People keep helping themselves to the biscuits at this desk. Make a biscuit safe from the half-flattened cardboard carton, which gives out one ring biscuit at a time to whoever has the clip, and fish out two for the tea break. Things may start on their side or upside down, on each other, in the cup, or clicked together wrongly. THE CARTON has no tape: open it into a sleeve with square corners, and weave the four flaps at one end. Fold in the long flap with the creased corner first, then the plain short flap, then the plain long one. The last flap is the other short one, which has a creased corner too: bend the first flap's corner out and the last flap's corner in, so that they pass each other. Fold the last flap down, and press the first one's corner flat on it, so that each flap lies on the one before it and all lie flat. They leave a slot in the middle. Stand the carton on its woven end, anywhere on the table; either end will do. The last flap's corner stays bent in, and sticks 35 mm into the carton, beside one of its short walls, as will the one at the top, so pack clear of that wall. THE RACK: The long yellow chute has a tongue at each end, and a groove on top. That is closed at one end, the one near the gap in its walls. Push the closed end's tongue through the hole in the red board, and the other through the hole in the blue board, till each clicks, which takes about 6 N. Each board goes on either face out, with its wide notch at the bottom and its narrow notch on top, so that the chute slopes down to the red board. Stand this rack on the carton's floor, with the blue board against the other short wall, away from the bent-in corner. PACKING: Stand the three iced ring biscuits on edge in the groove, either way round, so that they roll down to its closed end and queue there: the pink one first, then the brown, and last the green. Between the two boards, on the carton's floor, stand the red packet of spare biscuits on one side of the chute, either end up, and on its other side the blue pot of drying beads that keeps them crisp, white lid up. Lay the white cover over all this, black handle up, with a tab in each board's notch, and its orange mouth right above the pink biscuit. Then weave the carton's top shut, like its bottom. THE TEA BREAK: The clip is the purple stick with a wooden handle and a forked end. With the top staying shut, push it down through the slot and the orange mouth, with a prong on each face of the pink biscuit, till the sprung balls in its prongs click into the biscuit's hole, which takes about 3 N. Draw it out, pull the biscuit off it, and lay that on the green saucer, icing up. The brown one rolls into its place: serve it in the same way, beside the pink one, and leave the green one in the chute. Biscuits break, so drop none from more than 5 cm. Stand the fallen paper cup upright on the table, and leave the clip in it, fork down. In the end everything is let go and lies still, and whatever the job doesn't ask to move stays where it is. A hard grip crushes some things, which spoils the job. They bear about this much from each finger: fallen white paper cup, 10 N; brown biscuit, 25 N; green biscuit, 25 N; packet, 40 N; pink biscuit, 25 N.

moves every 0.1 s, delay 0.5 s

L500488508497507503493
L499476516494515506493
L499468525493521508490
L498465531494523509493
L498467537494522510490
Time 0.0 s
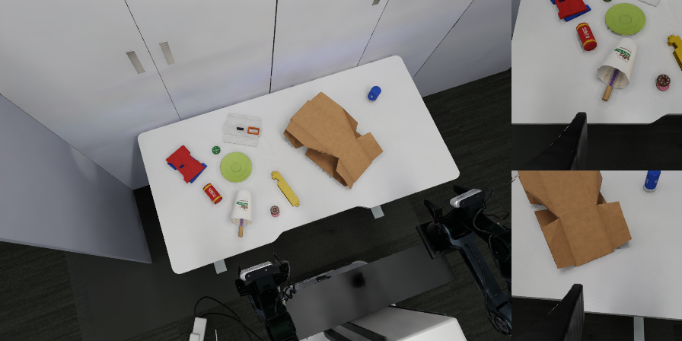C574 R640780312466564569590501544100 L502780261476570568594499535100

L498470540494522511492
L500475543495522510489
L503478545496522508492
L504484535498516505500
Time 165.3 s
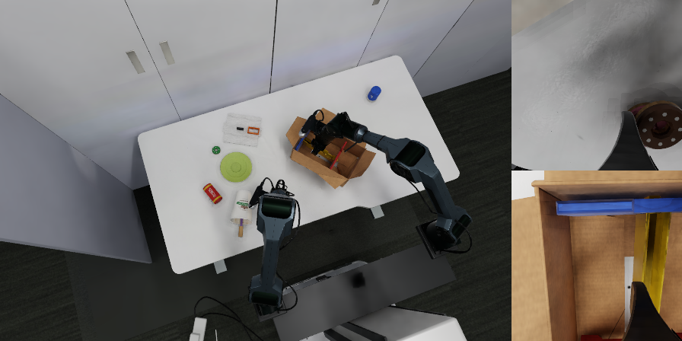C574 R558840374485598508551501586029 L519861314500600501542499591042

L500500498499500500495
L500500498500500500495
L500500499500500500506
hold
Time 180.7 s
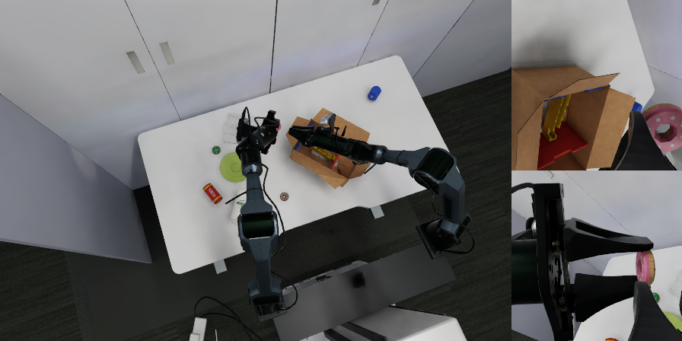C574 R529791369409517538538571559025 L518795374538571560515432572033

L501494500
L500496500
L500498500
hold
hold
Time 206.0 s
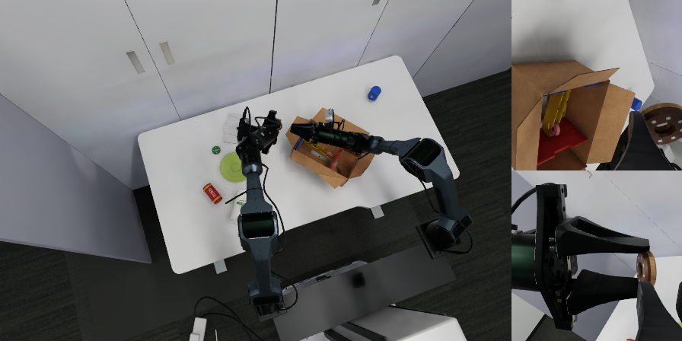C574 R530794371402499522514574566020 L519794374539570559516431571033

hold
hold
hold
R491498501501500499500
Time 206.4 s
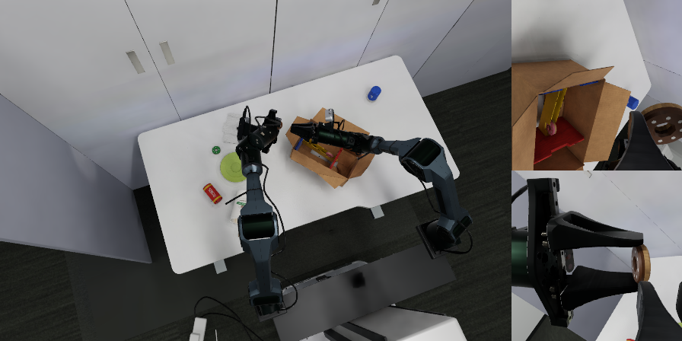C574 R530794371402499522514574566020 L519793374539570560516431570033

R484497501
R480497502501501498500
R481502499
R483507499499500497500
R486509502498501498500
R488509503
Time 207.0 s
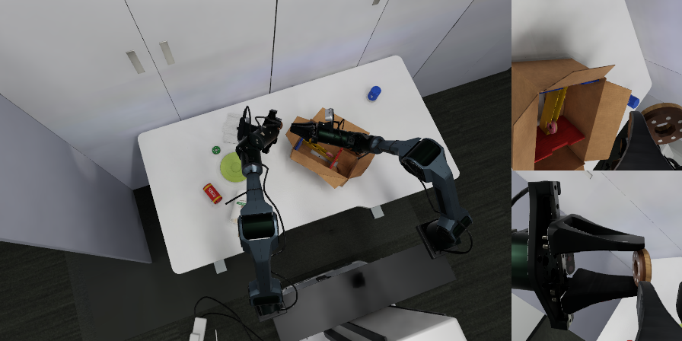C574 R529792372403498522514573567020 L519793374540570559516431571033

R488508502
R488508502
R488508502
R490507501 L502500500
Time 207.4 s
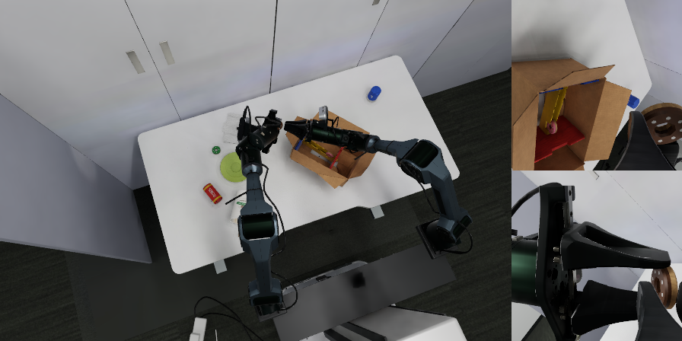C574 R523790372402499521514571569020 L519793374540570559516431571033

R493507500 L502501500
R495507499 L502501500
R496507499499501498487 L502501499
R496507499499501498487 L502501499
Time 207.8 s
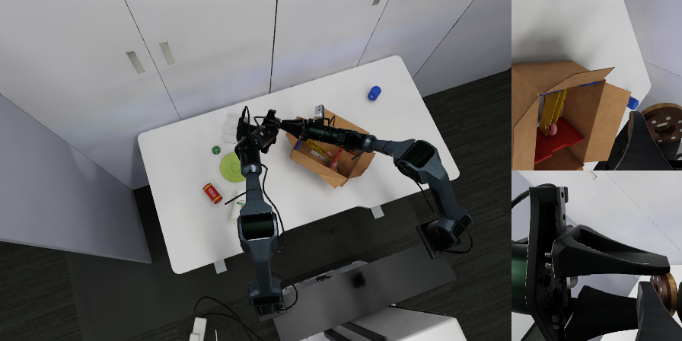C574 R520791373402499522515571568020 L518793374539570560515431571033

R497505498499500499494 L502501500
R497503496
R497502496 L502501500
R497502497 L502501500
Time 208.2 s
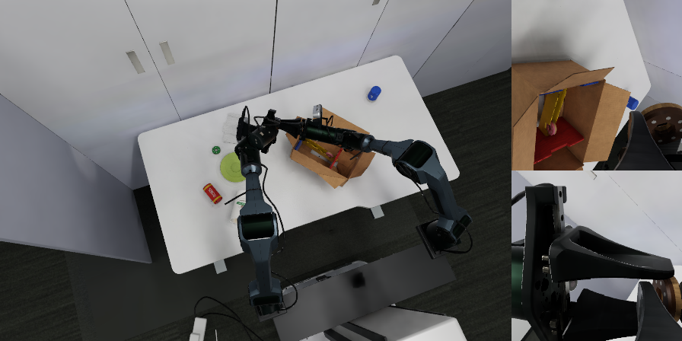C574 R520791374403499522515572568017 L518793374539570560515431571033

R498503497 L502501500
R498502497 L503501500
R499502497 L503500499
R499502497 L503501499
R499502497 L503501500
R499501497 L503500500
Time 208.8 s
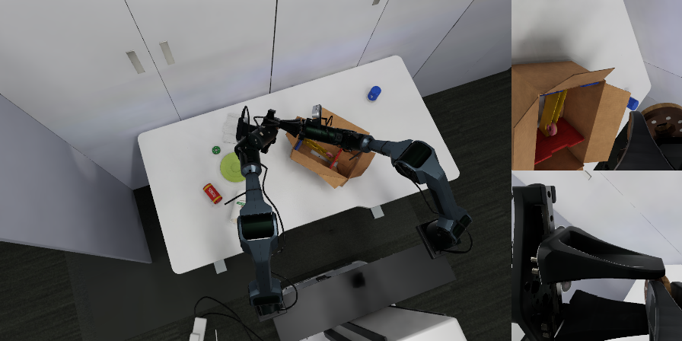C574 R519792374403500523516572567008 L518793374539570560515431571033

R499501498 L503500500
R499501498 L502500500
R499501498 L502500500
L502500500
L502500500
L502500500
L502500500
L502500500
L502499500
L502499499500500500514
L502499500500500500513
L498499500500499500507
R504500505 L490499502
R504500506 L487498503501497500500
R504500506 L488499502501497501500
R504500506 L490499502
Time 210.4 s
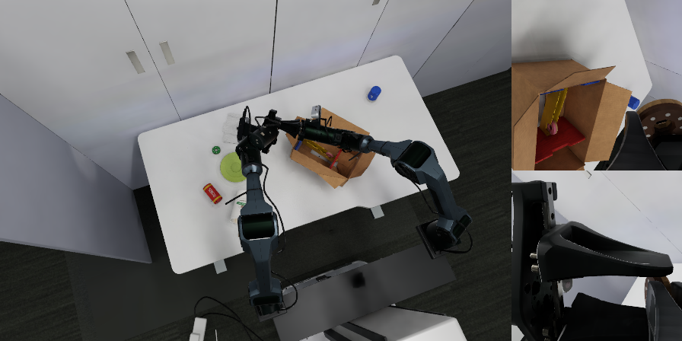C574 R518792372403500522516572567008 L521793373541570558517431571045

R504500506 L490499502
R504500505 L483489494501498501508
R503500504 L476479486501498502508
R503500504 L483482486500500502505
R502500503 L482492490499503509500
R501498502 L478505494497506515500
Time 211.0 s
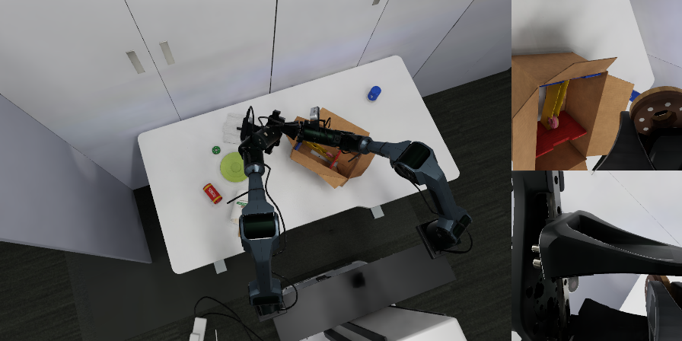C574 R518792372402500522515572567008 L521793373541570558517432571045

R502501513503505496500 L471514499496507520500
R503505525506510491500 L465521502496506521500
R503504525506509491500 L474522502496505516500
R504501527506510492500 L477530501495505515500
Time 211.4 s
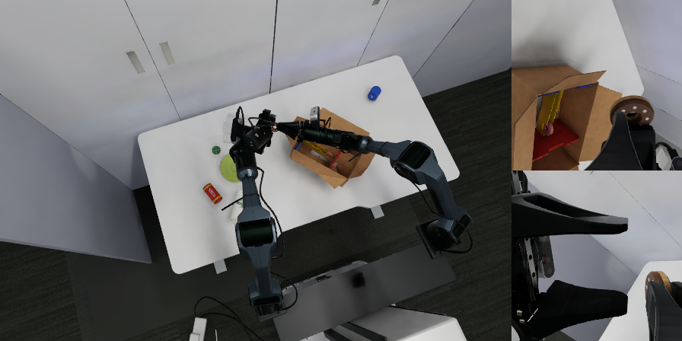C574 R518793372402501522516572567008 L513787372537569562515429569053

R505500527506510492500 L477534502496506515500
R506500528507511491500 L476538503497506516500
R507500528507511490500 L474540504497507517500
R508500527506510489500 L473541503497507517500
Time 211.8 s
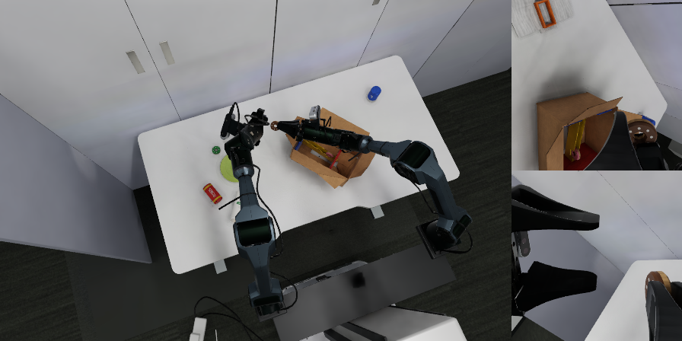C574 R519795376404507526523569569008 L503788372525576560531435569053

R508499526506510489500 L473542502497508517500
R509499526505510489500 L474542501497509517500
R510498525505509488500 L474543500497510518500
R510497523504508489500 L477542499496510517500
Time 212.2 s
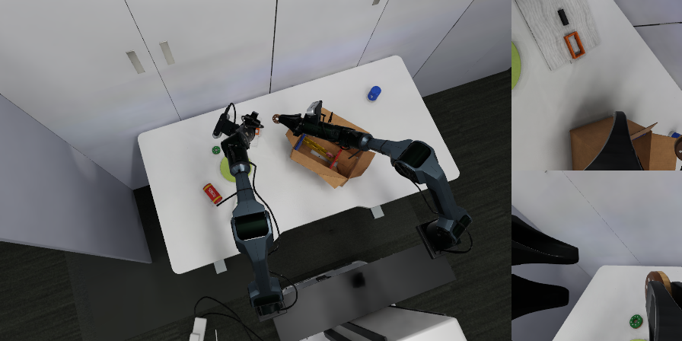C574 R521799383408516536538561570008 L495797373516580557543442569053

R512497522504508488500 L478543497495510517500
R514497522503508487500 L478544496495511516500
R513497519503507487500 L480541495495511515500
R514497517502506487500 L480542494495512515500
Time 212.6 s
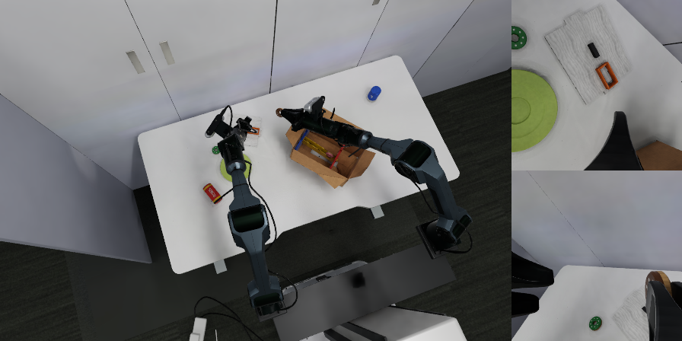C574 R523802391415527546553550569008 L485808374506583555557452567053

R515497516501506486500 L481543493495513516500
R514496513500505488500 L484539493495512514500
R515497511499504486500 L485541492495513514500
R516498509498503485500 L485542492495515515500
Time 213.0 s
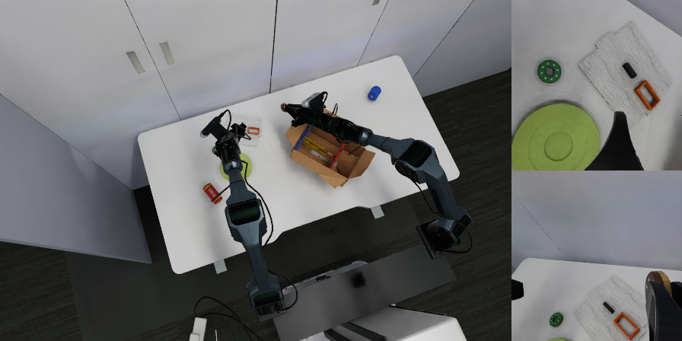C574 R528806397424538553565538566008 L477820374497585553570464562053

R514496507498502487500 L488537492495513513500
R515496503497501487500 L489539490494515513500
R516497500495500486500 L489542489494516513500
R513495499496500488500 L492536491495514511500
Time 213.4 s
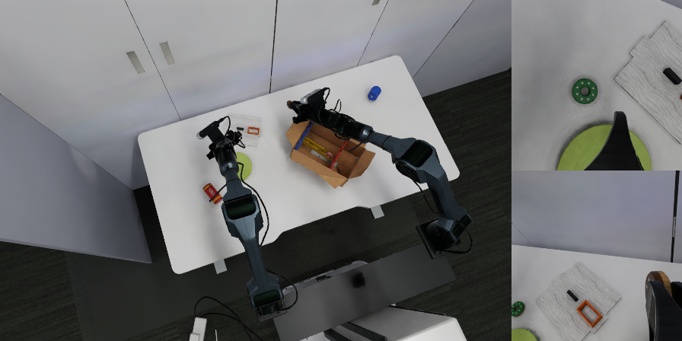C574 R533810401436552557575525562008 L469832373489586551582479554053

R514496495495497487500 L497525492496509507500
R515496491493496486500 L502514495497505503500
R516496486490494484500 L504508497498503501500
R516495482489492484500 L505507497498503501500
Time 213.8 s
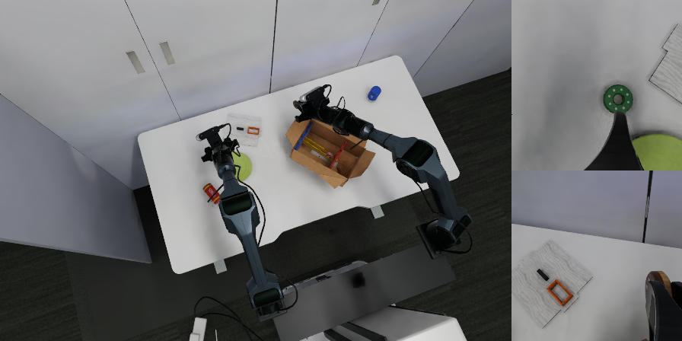C574 R539812402448565555579513560008 L463843371483585549591493542053

R515497477488490485500 L506507497498503501500
R514500474487488486500 L506508497
R512508472486487488500 L505507497
R510515471486486489500 L505506497
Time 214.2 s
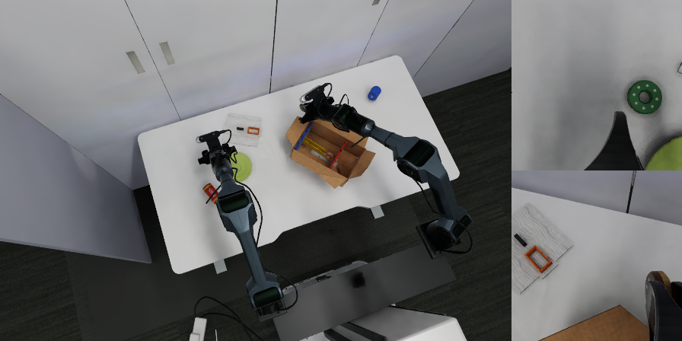C574 R545815400459578547578503563008 L461847370482585549593499537053

R509524471486486491500 L504503499
R508531471486487492500 L503501500
R505526476489489495500
R505524478489491496500
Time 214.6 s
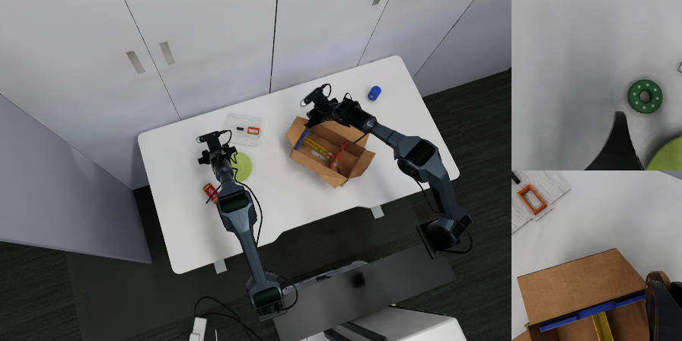C574 R551816392469590531569499572008 L461848369482586548593500536053

R505522479490491497500
R505520480491492497500
R504518482492493497500
R502515487494496499500
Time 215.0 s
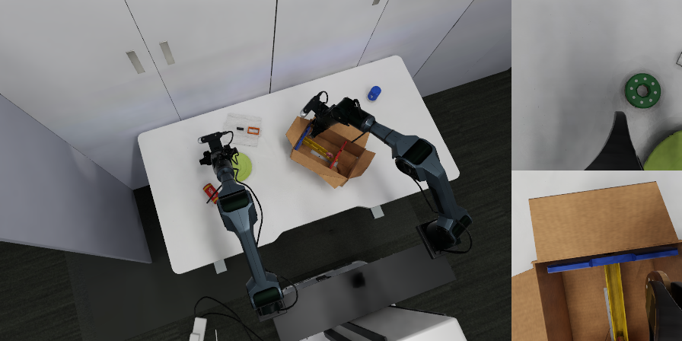C574 R554824384475596515559503580008 L462849369482586548594500534053

R500513492496498500500
R499511495
R498509497
R497508499
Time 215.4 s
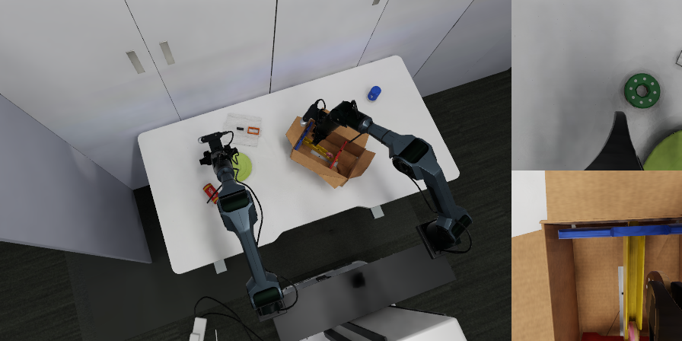C574 R556831378478598504552508585008 L462849369482586548594500534053

R497508499
R497508499
R497506499
R497503500
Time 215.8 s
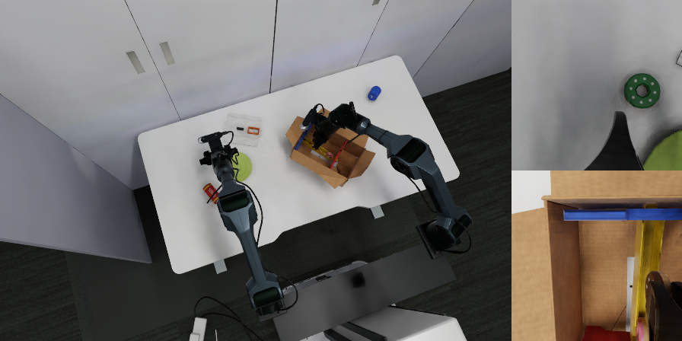C574 R557836376480598499549511586008 L462849369482586548594500534053

R497501500
R497499500
R496499500
R496499500
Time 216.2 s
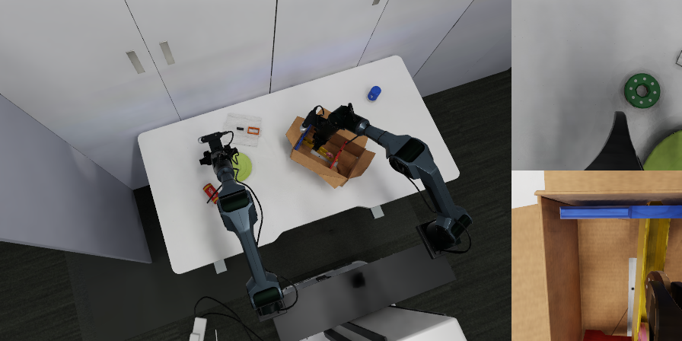C574 R557839376480598499549511586009 L462849369482586548594500534053

R497499500
R497499500
R498499501
R499499500
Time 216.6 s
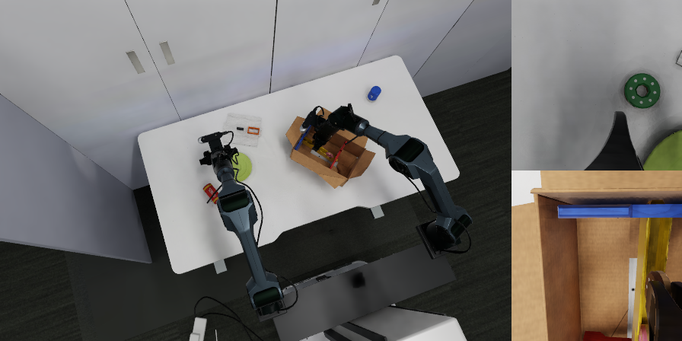C574 R557839376480598499549511586009 L462849369482586548594500534053

hold
R497504502
R496508503
R496511503
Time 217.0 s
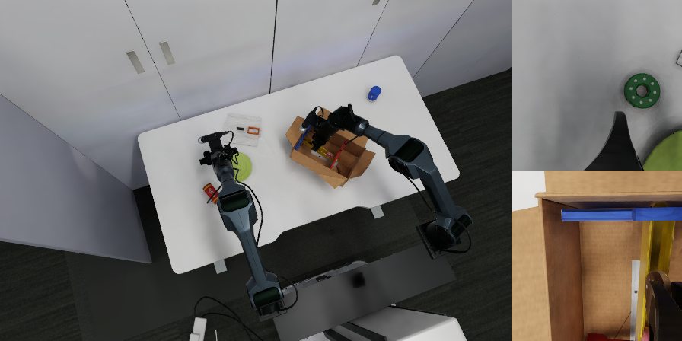C574 R556839375479598499549512586009 L462849369482586548594500534053

R498510501
R501509502
R503508502
R503506502
R503503504
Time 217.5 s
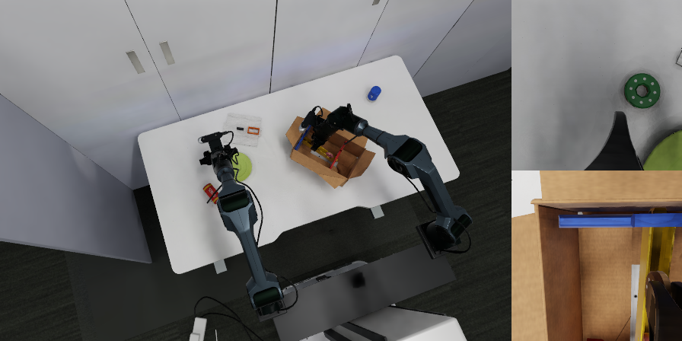C574 R556841376479598499549512586009 L462849369482586548594500534053

R502501504
R502500503
R501501500502501498500
R499503499504501496500
